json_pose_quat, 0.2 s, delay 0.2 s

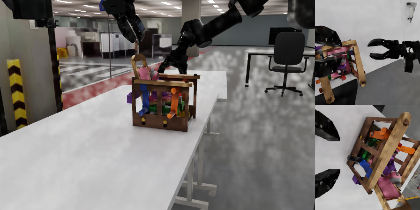R 438 -219 109, 14 69 -71, 90 21 38, 63. L 500 -17 302, -23 -54 -81, -95 29 8, 25. Camera 174 842 318, 27 -92 -27, -96 -28 0
{"right": {"position": [0.438, -0.219, 0.109], "rotation": [0.149, -0.524, -0.762, -0.351], "gripper": 0.063}, "left": {"position": [0.500, -0.017, 0.302], "rotation": [0.269, 0.576, -0.756, 0.153], "gripper": 0.025}}

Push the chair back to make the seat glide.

{"right": {"rotation": [0.149, -0.523, -0.762, -0.350]}, "left": {"position": [0.513, -0.013, 0.291], "rotation": [0.322, 0.643, -0.673, 0.172], "gripper": 0.024}}
